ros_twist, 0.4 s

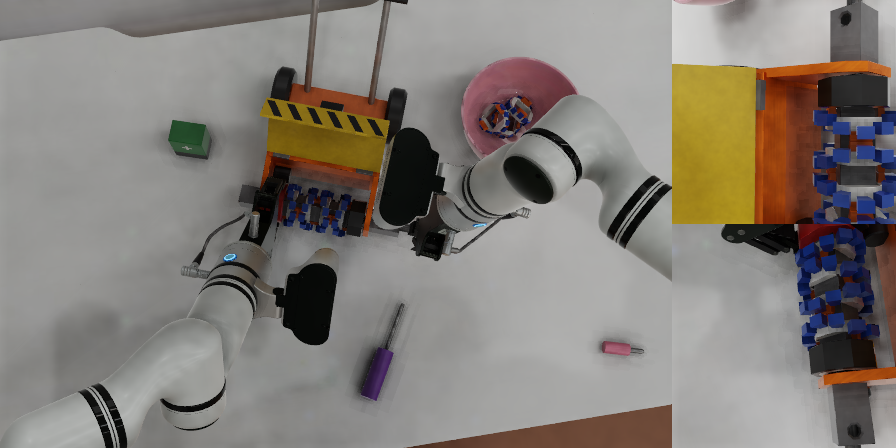R 372 -125 43, 9 23 -97, 94 -35 0, 0. L 429 42 46, 66 -25 -71, -67 24 -71, 44. Camera 152 9 975, 25 -4 -97, -15 -99 0

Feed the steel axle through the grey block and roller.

right_twist: {linear: {x: 0.007, y: 0.021, z: 0.000}, angular: {x: 0.01, y: -0.01, z: 0.00}}
right_gripper: {position: 0.000}
left_twist: {linear: {x: 0.000, y: 0.000, z: 0.000}, angular: {x: 0.00, y: 0.00, z: 0.00}}
left_gripper: {position: 0.001}
